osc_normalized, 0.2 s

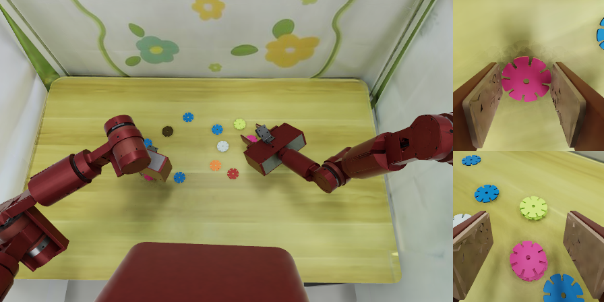R 533 -66 51, 64 53 -56, 64 -77 0, 46. L 411 210 37, 0 0 -100, -35 -94 0, 32. Camera 120 -11 930, 38 1 -93, 4 -100 0

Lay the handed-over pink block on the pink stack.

[-0.233, 0.140, 0.042, 0.003, -0.018, 0.155, -0.28, 0.000, 0.000, 0.000, 0.000, 0.000, 0.000, 0.33]
